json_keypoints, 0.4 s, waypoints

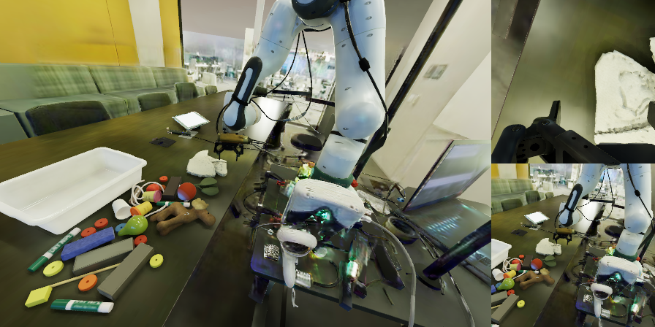R 439 -155 81, 0 0 -100, 92 38 0, 86. Camera 201 565 531, 16 -84 -52, -95 -27 15
{"arm": {"points": [439.4, -155.2, 200.6, 389.9, -175.0, 80.7, 488.1, -134.2, 80.5]}}

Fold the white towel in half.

{"arm": {"points": [443.4, -157.4, 198.9, 394.0, -176.6, 78.8, 493.2, -138.4, 78.9]}}
